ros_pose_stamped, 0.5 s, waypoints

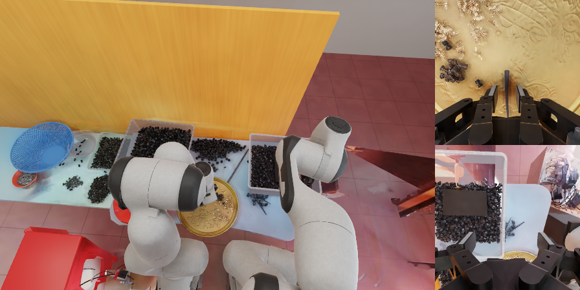R 328 -300 321, 0 2 -100, -100 -1 0, 85. L 313 78 27, 2 1 -100, -44 90 0, 26. Camera -84 -3 1178, 52 3 -86, 7 -100 1
right_pose: {position: {x: 0.3278, y: -0.3001, z: 0.3214}, orientation: {x: -0.709, y: 0.705, z: 0.005, w: 0.007}}
right_gripper: {position: 0.0849}
left_pose: {position: {x: 0.3129, y: 0.0783, z: 0.0270}, orientation: {x: -0.228, y: 0.974, z: 0.004, w: 0.013}}
left_gripper: {position: 0.0262}

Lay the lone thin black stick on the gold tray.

right_pose: {position: {x: 0.3277, y: -0.3002, z: 0.3214}, orientation: {x: -0.709, y: 0.705, z: 0.006, w: 0.006}}
left_pose: {position: {x: 0.3115, y: 0.0719, z: 0.0642}, orientation: {x: -0.227, y: 0.974, z: 0.003, w: 0.013}}
left_gripper: {position: 0.0260}
